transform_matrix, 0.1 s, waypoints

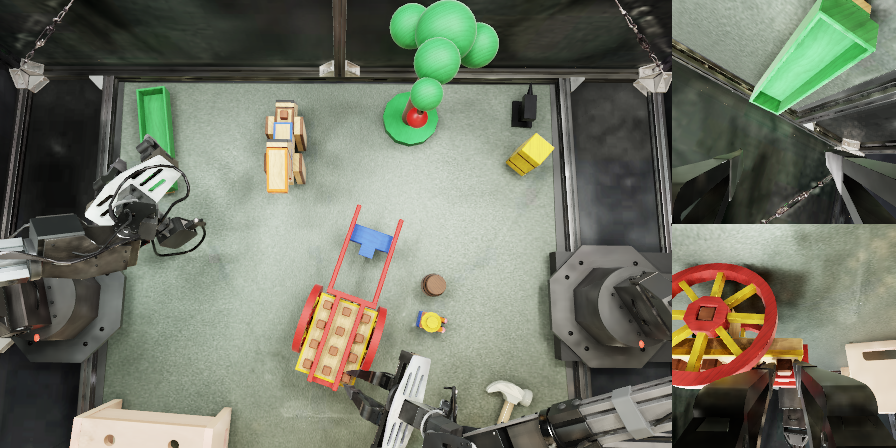R -118 -25 101, 23 67 -71, -95 32 -1, 13. L 233 320 135, 72 23 -66, -53 80 -29, 57. Camera 14 -3 861, 15 1 -99, 1 -100 0
right matrix: -0.218 -0.948 0.232 -0.118 -0.673 0.318 0.667 -0.025 -0.706 -0.011 -0.708 0.101; gripper: 0.013
left matrix: -0.457 -0.527 0.717 0.233 -0.557 0.797 0.232 0.320 -0.693 -0.294 -0.658 0.135; gripper: 0.057

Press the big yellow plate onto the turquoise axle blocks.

right matrix: -0.212 -0.949 0.233 -0.119 -0.675 0.314 0.668 -0.025 -0.707 -0.015 -0.707 0.102; gripper: 0.000
left matrix: -0.632 -0.156 0.759 0.240 -0.103 0.988 0.117 0.327 -0.768 -0.004 -0.640 0.076; gripper: 0.058
